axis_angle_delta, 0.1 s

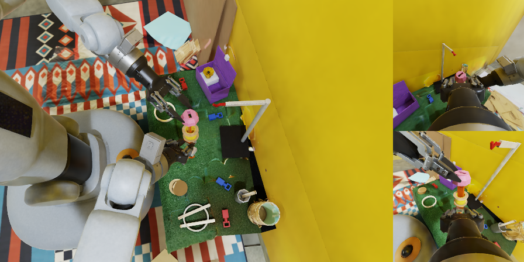R 442 -31 151, 51 43 -74, 75 -64 15, 28. L 445 17 270, 59 -67 -46, -66 -72 20, 47. Camera 422 -247 848, 7 34 -94, 98 -19 0

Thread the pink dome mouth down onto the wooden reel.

right position: 0.0 0.0 0.0; gripper: 1.5
left position: -0.1 -0.3 -0.7; rotation: -0.63 0.53 -0.57 0.3; gripper: 3.7
